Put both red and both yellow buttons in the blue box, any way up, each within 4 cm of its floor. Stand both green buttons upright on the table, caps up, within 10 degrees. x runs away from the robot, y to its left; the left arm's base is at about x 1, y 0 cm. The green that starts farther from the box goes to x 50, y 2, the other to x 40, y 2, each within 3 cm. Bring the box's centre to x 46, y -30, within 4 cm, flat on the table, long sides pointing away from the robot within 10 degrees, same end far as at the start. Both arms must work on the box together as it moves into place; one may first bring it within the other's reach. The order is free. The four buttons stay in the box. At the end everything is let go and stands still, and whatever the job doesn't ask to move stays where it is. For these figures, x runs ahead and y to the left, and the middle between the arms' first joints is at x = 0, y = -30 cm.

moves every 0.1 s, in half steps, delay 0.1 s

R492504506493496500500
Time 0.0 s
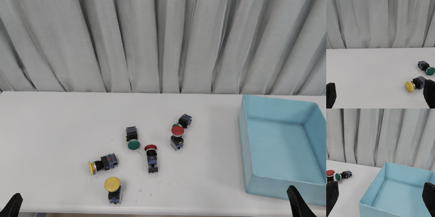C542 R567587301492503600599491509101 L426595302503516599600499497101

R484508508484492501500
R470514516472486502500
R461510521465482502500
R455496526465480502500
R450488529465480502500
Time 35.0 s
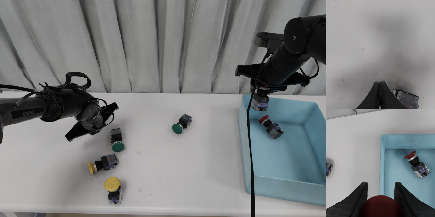C542 R568592373504587548597507479032 L452630375492587548578475558000

R591542516493530497490
R588554515490530500490
R587560514490530500490
R585562515490530500490
R584562513489528498490
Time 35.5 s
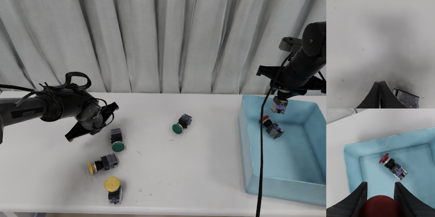C542 R584597375512589543591507459032 L452630375492587548578475558000

R570554511491524497490
R555546506493520497490
R542538505493518497490
R539536505493518497490
R539536505493518497490
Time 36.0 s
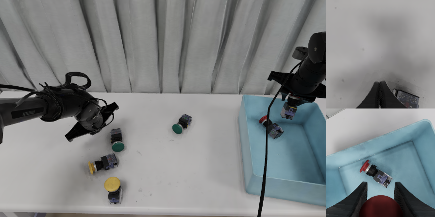C542 R595604376518591537583507444032 L452630375492587548578475558000

R541538504493518497490
R540540502493516497490 L504500495501502504500
R540542502493516497490 L509498492502504506500
R537542501493516497490 L516494484505508511500
R537540501492516496490 L521492478506512515500
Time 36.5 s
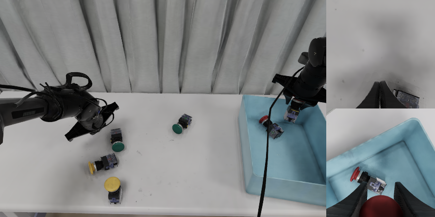C542 R600609377520592534577506436032 L452630375491587549579476557000

R534542501492516496490 L525490473507516517500
R534542501492516496490 L526484475508516516500
R533544499492514496490 L525484476508516516500
R532544498492514496490 L525484476510516515500
R529544497491510494490 L525486476510516518514
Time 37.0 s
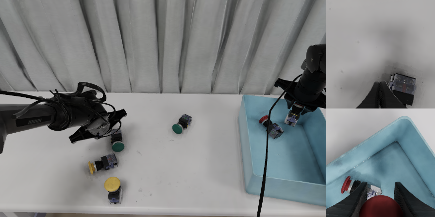C542 R604615378523593529570505429032 L457629370487584553586483548000

R527544496489508495490 L525486476510516518514
R524546496489506495490 L526486478510516518529
R521546495492504496490 L524488474508516519520
R521546495492502496490 L521490474508516519529
R519546497494502495490 L519490475508514519520
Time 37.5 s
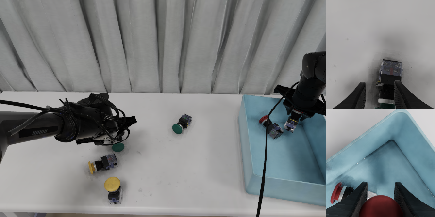C542 R606622378524594525567503426032 L463627366486579560593489536037

R517538496496500493490 L509492482506510515510
R515528494497500495490 L506494484506508515515
R514522493497500495490 L502494484506506515514
R514520493496500493490 L500496483504506517507
R512518492494500495490 L497496485505504514500
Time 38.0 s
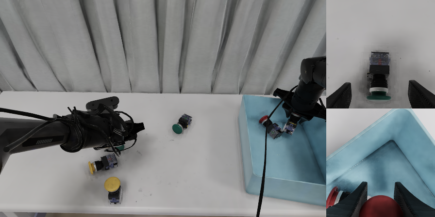C542 R607625379524594525567503426032 L469626363487575565596494527066

R512518492494500495531 L493500493505502514500
R510516493495500496531 L490504500505502514500
R507512496496500498525 L489508502503502515500
R504508495499500498505 L487510499502500513500
R501506497 L488510496501498512500
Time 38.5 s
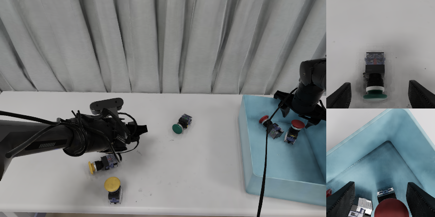C542 R608627378526594523567500426062 L470626364487573567597496523066

L488506496500498510500
L485506496500498510500
L485506496500498510500
L485506496500498510500
L488504496501498509500
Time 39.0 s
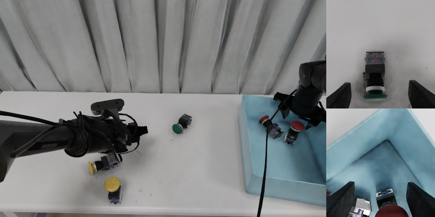C542 R608627377526594523567500426062 L469626364486573567597497524066

L491504497500498507500
L493504497
L496504498
hold
hold
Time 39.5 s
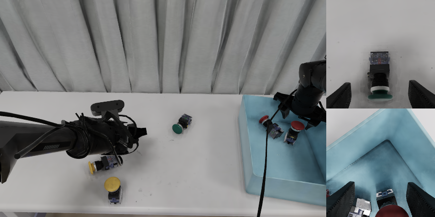C542 R608627377526594523567500426062 L468627363483573567597500524066

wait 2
R500484500 L498504504
R499472498 L497508509
R498450497 L494514516
R495428496 L496518522
R492418496 L496518529
R489416495 L499516534504502495500
R488444496 L501516533504502495500
